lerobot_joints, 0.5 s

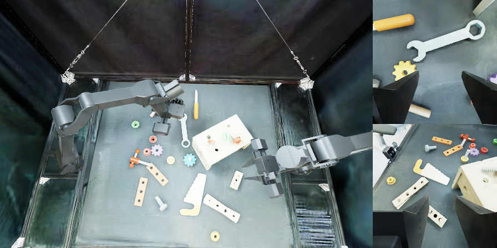R joints 34 47 43 -41 0 0, -53 -210 185, -15 69 -70, 98 21 0, 33. L joints 11 118 94 -54 8 39, 185 60 73, -3 -26 -97, -98 21 -3, 62. Camera -158 2 889, 37 -1 -93, 0 -100 1
{"right_j1.pos": 34.2, "right_j2.pos": 46.8, "right_j3.pos": 43.3, "right_j4.pos": -41.3, "right_j5.pos": -0.1, "right_j6.pos": 0.1, "right_grip.pos": 38, "left_j1.pos": 10.7, "left_j2.pos": 117.7, "left_j3.pos": 93.9, "left_j4.pos": -53.5, "left_j5.pos": 8.1, "left_j6.pos": 39.1, "left_grip.pos": 72}

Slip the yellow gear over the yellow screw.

{"right_j1.pos": 34.2, "right_j2.pos": 46.8, "right_j3.pos": 43.3, "right_j4.pos": -41.3, "right_j5.pos": -0.1, "right_j6.pos": 0.1, "right_grip.pos": 39, "left_j1.pos": 17.6, "left_j2.pos": 132.7, "left_j3.pos": 115.3, "left_j4.pos": -64.7, "left_j5.pos": 6.7, "left_j6.pos": 44.2, "left_grip.pos": 79}
